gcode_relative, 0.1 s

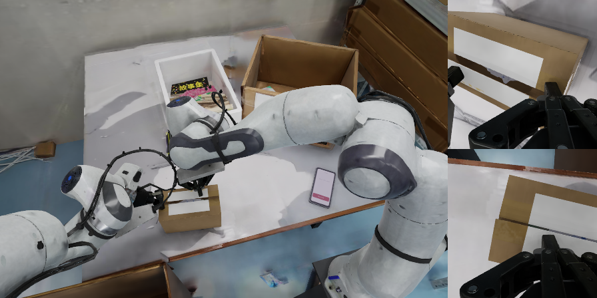R 366 34 164, -35 -3 -94, -8 100 0, 0. L 356 169 153, 5 -45 -89, -6 89 -45, 0. Camera -38 62 1032, 53 -15 -84, -27 -96 0

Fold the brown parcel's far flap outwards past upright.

T1 G91 G1 X-4.6 Y-0.8 Z1.0 A0.0 B0.0 C0.0 S0.0
T2 G91 G1 X-0.3 Y0.2 Z-0.7 A0.0 B0.0 C0.0 S0.5
